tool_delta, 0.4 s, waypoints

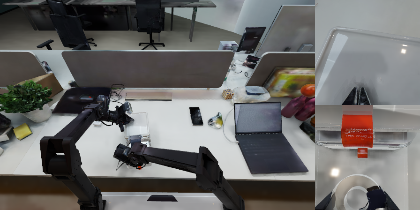R -102 737 319, -6 88 47, 99 -1 15, 52. L -148 651 487, 74 61 27, 33 1 -94, 0. Camera 819, 0 73 68, 100 1 0

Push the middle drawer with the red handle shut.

R501501504499502500512 L489502504499496497500
